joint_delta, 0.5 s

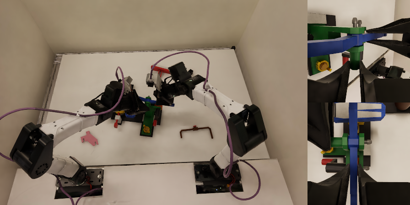R joints 29 91 69 -33 -36 -39, 295 -51 159, 13 75 -66, 98 -18 -1, 12. L joints -38 82 49 -4 18 -52, 263 5 158, 42 -72 -56, -11 -65 75, 16. Camera -169 -24 945, 51 -1 -86, -4 -100 -1

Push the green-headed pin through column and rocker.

R500500500500500500515 L500503500499506499513
